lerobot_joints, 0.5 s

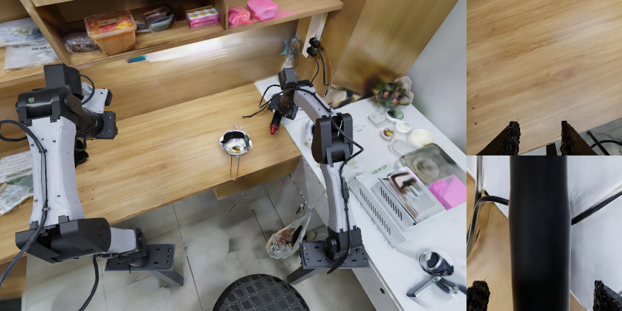R joints 12 143 127 -49 3 34, 576 -194 50, 43 4 -90, -35 -91 -21, 69. L joints 13 77 98 -83 6 10, 277 356 306, 46 1 -89, 1 -100 0, 30. Camera -162 17 857, 54 -1 -84, -1 -100 0
{"right_j1.pos": 12.1, "right_j2.pos": 143.2, "right_j3.pos": 127.3, "right_j4.pos": -48.5, "right_j5.pos": 2.8, "right_j6.pos": 34.2, "right_grip.pos": 74, "left_j1.pos": 12.6, "left_j2.pos": 77.0, "left_j3.pos": 97.8, "left_j4.pos": -83.3, "left_j5.pos": 5.8, "left_j6.pos": 10.2, "left_grip.pos": 31}

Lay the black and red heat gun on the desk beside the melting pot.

{"right_j1.pos": 12.1, "right_j2.pos": 147.1, "right_j3.pos": 128.4, "right_j4.pos": -45.2, "right_j5.pos": 2.2, "right_j6.pos": 33.0, "right_grip.pos": 75, "left_j1.pos": 12.6, "left_j2.pos": 77.0, "left_j3.pos": 97.8, "left_j4.pos": -83.3, "left_j5.pos": 5.8, "left_j6.pos": 10.2, "left_grip.pos": 32}
